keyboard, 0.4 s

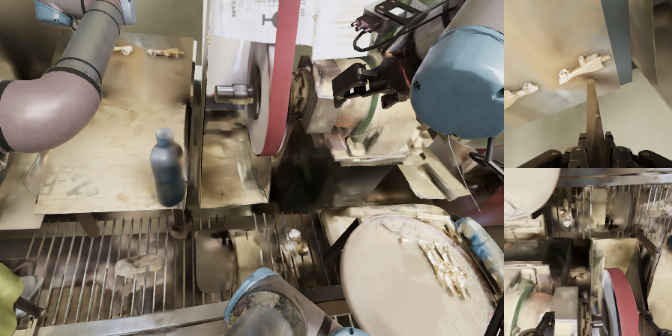R 235 298 411, -7 88 47, -99 -1 -14, 88. L -438 470 1011, -5 66 75, -96 -25 16, 21. Camera 722, 12 77 62, 99 -15 0

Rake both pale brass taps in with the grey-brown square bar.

L> a1 r2 s2 q12 l9 x21
